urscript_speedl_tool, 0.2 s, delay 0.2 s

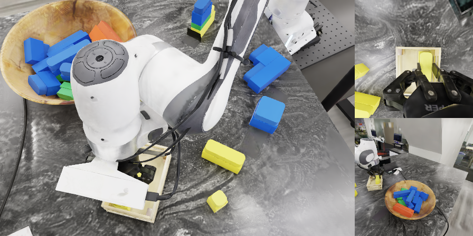R -112 620 152, -5 98 -21, -97 0 22, 34. Camera 685, 0 89 45, 100 0 0

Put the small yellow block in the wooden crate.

speedl(in_tool([0.020, -0.147, -0.100, 0.07, -0.15, -0.63]), a=5)
rq_move(88)
